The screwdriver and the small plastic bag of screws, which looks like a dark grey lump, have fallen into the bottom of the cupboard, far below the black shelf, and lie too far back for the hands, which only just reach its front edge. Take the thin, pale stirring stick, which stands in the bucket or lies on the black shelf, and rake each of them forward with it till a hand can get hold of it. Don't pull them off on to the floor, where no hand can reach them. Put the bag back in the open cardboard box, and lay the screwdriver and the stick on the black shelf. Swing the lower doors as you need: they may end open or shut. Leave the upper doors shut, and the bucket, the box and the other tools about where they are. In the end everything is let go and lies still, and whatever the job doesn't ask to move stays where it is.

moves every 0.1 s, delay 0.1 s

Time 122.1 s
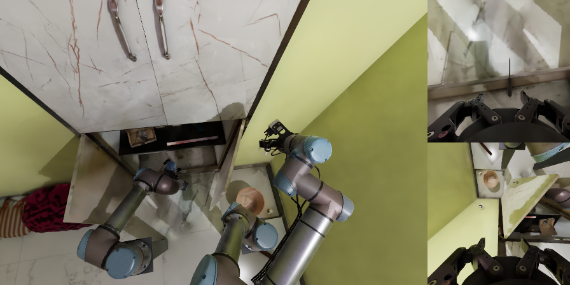C567 R581699338492587548401500483087 L447971374496599514400497498088

L473537491503500497500
L482523494
L489513496
L494506498
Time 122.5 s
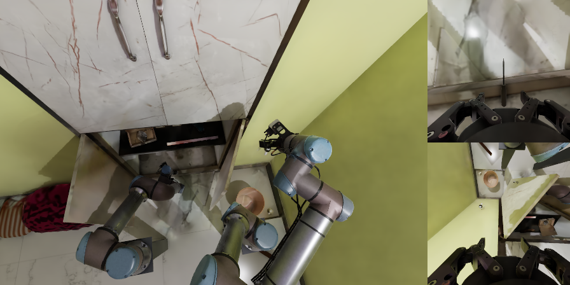C567 R581699338492587548401500483087 L440982372499599517400499497088

L497503499
L498501500
hold
hold
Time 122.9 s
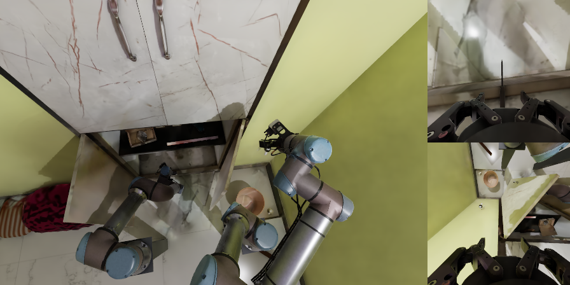C567 R581699338492587548401500483087 L439983371499599517400500497088

hold
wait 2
L501504501500500500465
L501507502500500500465
L500508502500500500465
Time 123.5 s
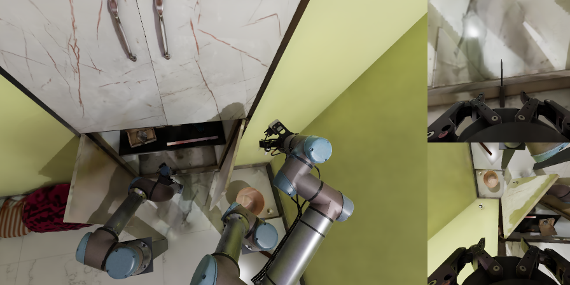C567 R581699338492587548401500483087 L439983372500598517400500498088

L500510501
L500510501500500500462
L500511501500500500477
L500509500500500500490
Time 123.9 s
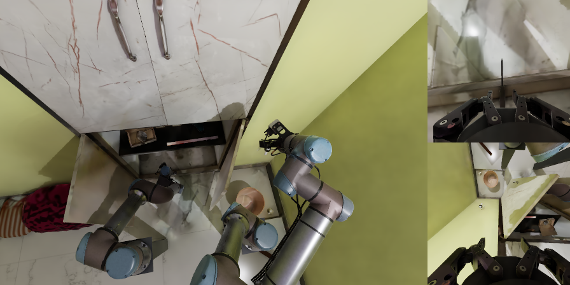C567 R581699338492587548401500483087 L439985372500598518400500498053

L500509500500500500490
L500508500500500500495
L500508501
L500507501
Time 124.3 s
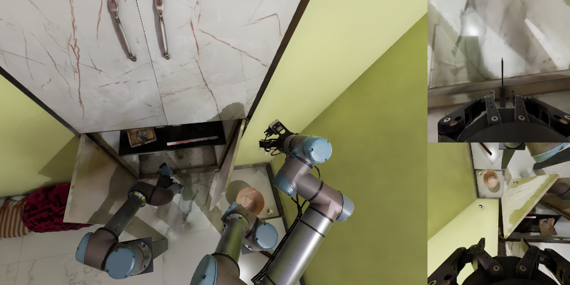C567 R581699338492587548401500483087 L439987372500598518400500498042

L499507501
L499507500
L499507500
L500506500
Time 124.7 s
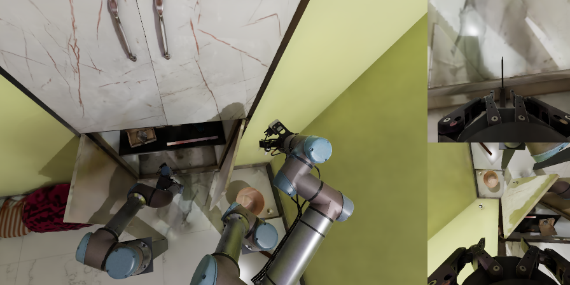C567 R581699338492587548401500483087 L439989373500598518400500498042

L500506500
L500505500
L500505500
L500504500
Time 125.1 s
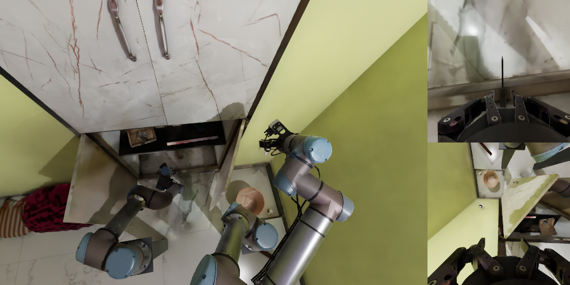C567 R581699338492587548401500483087 L439990373500598518400500498042

L500504500
L500504500
L500505500
L500505500
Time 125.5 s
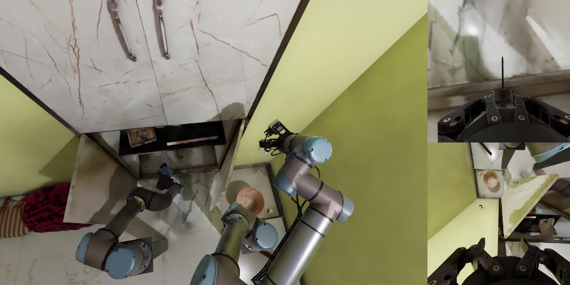C567 R581699338492587548401500483087 L439991373500598518400500498042

L500504500
L500504500
L500504500
L500503500
